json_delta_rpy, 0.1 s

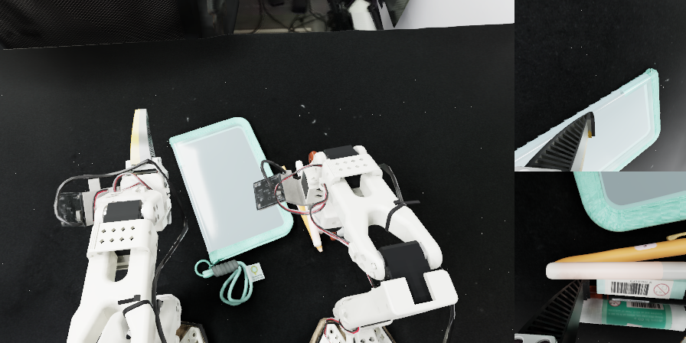R 170 -85 21, -9 -2 -100, 99 14 -9, 74. L 199 132 70, 56 2 -83, 82 10 56, 114. Camera -17 13 532, 45 -2 -89, -1 -100 1

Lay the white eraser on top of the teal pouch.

{"right": {"position": {"x": 0.2, "y": -0.1, "z": -2.3}}}
